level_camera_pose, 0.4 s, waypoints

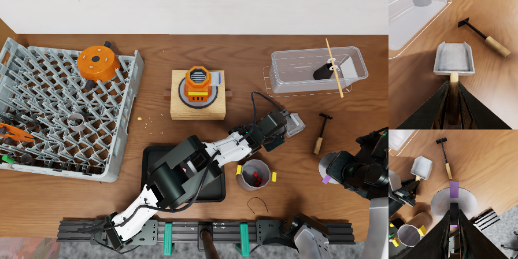R 381 617 103, 16 95 28, 79 5 -61, 14. L 290 765 262, 68 65 34, 45 -1 -89, 14. Camera 789, 0 94 33, 100 0 0
R595654276516595528579505439014 L573691315568565534545499411014

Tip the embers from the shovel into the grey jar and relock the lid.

R595654276516595528579505439000 L573692318568564535547499411000
